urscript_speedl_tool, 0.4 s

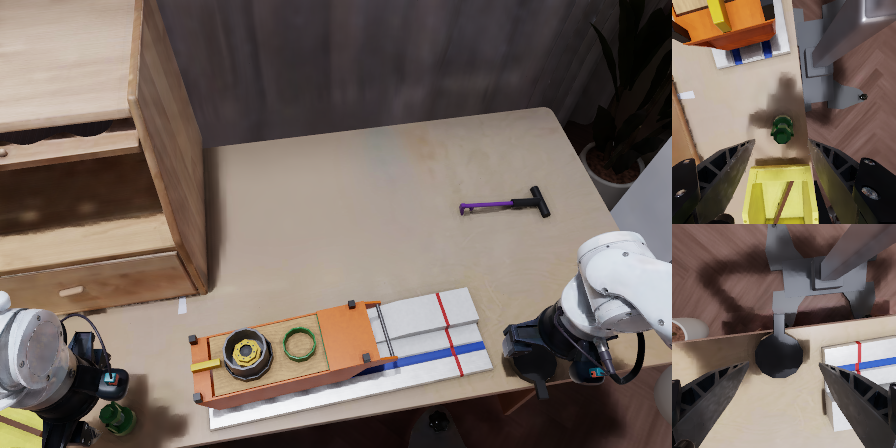R 317 762 262, 0 100 1, -100 0 -3, 85. L -329 715 163, 0 100 1, 1 1 -100, 62. Camera 817, 0 84 55, 100 0 0

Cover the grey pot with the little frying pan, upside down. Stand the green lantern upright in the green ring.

speedl(in_tool([0.006, -0.014, 0.007, 0.00, 0.00, 0.00]), a=5) # right
rq_move(0) # right
speedl(in_tool([0.000, 0.000, 0.000, 0.00, 0.00, 0.00]), a=5) # left
rq_move(72) # left
